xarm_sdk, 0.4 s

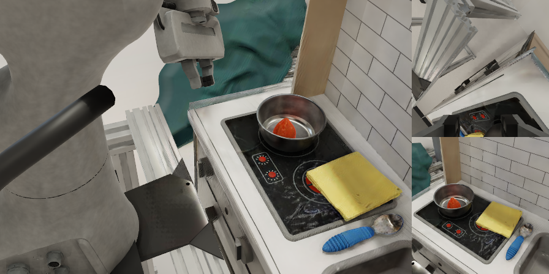R 236 214 96, 2 -66 -75, 61 61 -51, 37. Camera 49 -328 521, 24 68 -70, 94 -33 0
arm.set_servo_cartesian([235.7, 214.1, 95.9, -146.1, 24.6, 150.3])
arm.set_gripper_position(403)

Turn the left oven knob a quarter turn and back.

arm.set_servo_cartesian([219.6, 224.4, 89.4, -134.7, 16.3, 173.9])
arm.set_gripper_position(453)
